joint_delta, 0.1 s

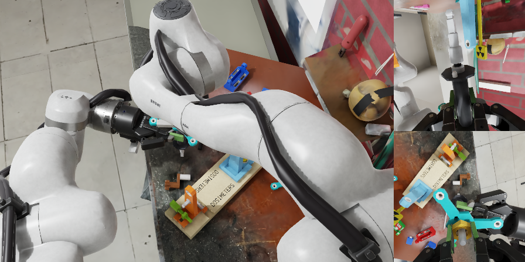R joints 21 11 -3 -102 1 112 -152, 582 -45 295, -1 0 -100, 16 99 0, 30. L joints 3 56 -7 -73 -66 71 -48, 581 -46 218, -50 -87 0, 87 -50 -1, 23. Camera 2 62 1208, 50 -13 -86, -25 -97 0

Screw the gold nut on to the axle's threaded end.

R500501500492501510501470 L500500500500500500500477
